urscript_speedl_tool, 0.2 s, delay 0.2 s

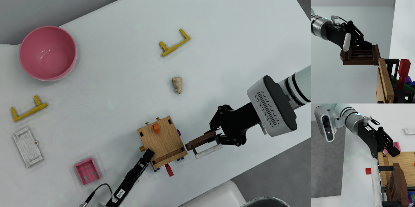R 118 786 118, -65 70 -29, -41 0 91, 8. L -16 823 77, 58 0 81, 0 100 0, 34. Camera 949, 0 97 23, 100 0 0

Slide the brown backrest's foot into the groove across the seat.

speedl(in_tool([0.014, 0.003, 0.013, 0.00, 0.00, 0.00]), a=5) # right
rq_move(255) # right
speedl(in_tool([0.000, 0.000, 0.000, 0.00, 0.00, 0.00]), a=5) # left
rq_move(254) # left
